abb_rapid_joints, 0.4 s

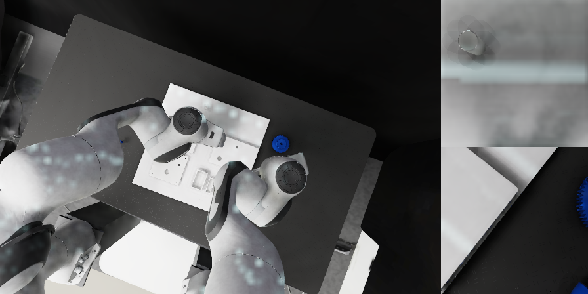R joints 22 17 -24 -143 18 159 -10, 468 -287 85, 2 0 -100, 61 -79 1, 65. L joints -18 36 -10 -120 13 154 7, 502 -24 25, -1 0 -100, 1 -100 0, 11. Camera 448 -132 910, 4 2 -100, 35 -94 0
T_ROB_R: MoveAbsJ [22.5,16.5,-24.2,-143.2,17.9,158.6,-10.3], vmax, fine, tool0;
T_ROB_R: g_MoveTo 64.5;
T_ROB_L: MoveAbsJ [-17.8,35.6,-10.1,-119.8,12.9,154.0,7.2], vmax, fine, tool0;
T_ROB_L: g_MoveTo 11.2;

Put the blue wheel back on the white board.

T_ROB_R: MoveAbsJ [23.4,22.3,-27.3,-133.5,22.0,151.6,7.5], vmax, fine, tool0;
T_ROB_R: g_MoveTo 57.8;
T_ROB_L: MoveAbsJ [-17.8,35.7,-10.1,-119.7,12.9,154.4,7.2], vmax, fine, tool0;
T_ROB_L: g_MoveTo 0.0;
